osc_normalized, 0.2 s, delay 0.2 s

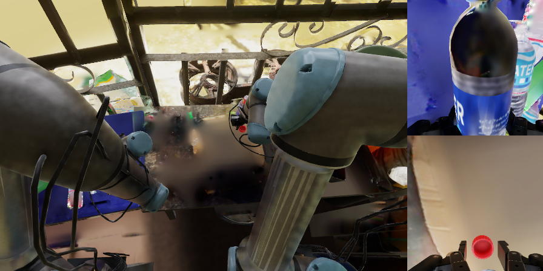R 552 -225 20, 12 0 -99, 10 99 2, 46. L 421 350 10, 14 65 -75, -30 75 59, 62. Camera 78 8 867, 46 -6 -89, -4 -100 5

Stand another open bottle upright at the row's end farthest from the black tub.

[-0.058, -0.091, 0.113, -0.015, 0.027, 0.104, -0.03, 0.014, -0.021, 0.164, -0.050, -0.075, 0.046, 0.50]
